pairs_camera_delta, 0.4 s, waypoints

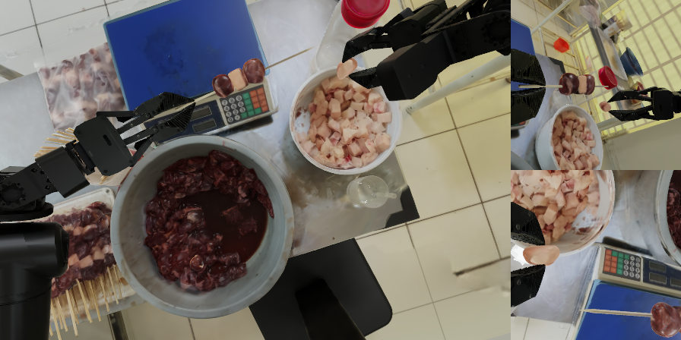R 172 -186 503, -36 -11 93, -53 -80 -30, 26. L -110 -107 459, 78 -51 37, 39 85 35, 3. Camera 735, -2 -7 -100

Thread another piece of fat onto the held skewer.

R: position x=-38 y=-28 z=-37 rotation rx=+2.1 ry=-3.0 rz=+8.0 grip=-4 | L: position x=+0 y=+0 z=+0 rotation rx=+0.0 ry=+0.0 rz=-0.1 grip=-3
